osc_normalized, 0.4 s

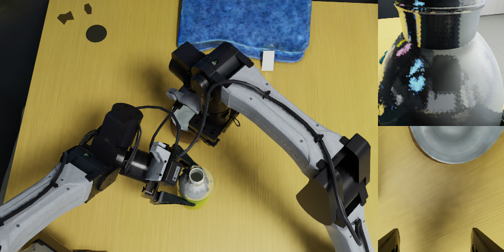R 297 -6 116, -7 -5 -100, 83 -56 -2, 59. L 164 37 163, -26 -93 -25, -97 26 1, 65. Camera 30 49 845, 35 0 -94, 4 -100 1

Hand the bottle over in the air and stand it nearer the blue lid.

[-0.331, -0.244, 0.474, 0.316, -0.083, 0.588, -0.15, 0.000, 0.000, 0.000, 0.000, 0.000, 0.000, -0.21]
